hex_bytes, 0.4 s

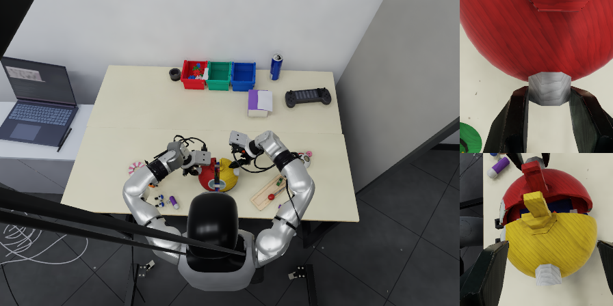R -8 876 438, -71 70 -4, 15 21 97, 64. L -147 949 425, 27 96 -1, -1 0 -100, 28. Camera 1058, -2 88 47, 100 2 0

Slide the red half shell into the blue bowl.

8008008008008008003AB837803810804809808FFF
